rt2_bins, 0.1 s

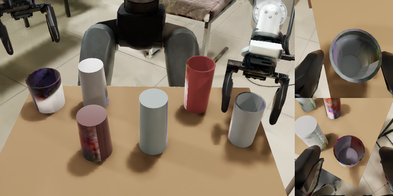R 263 -240 57, 73 27 -63, 34 -94 0, 74. L 418 150 -3, 70 -30 -64, -39 -92 0, 73. Camera 806 -57 374, -75 5 -66, 8 100 -1

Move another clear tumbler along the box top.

0 128 128 128 128 128 128 3 128 128 128 128 128 128 0
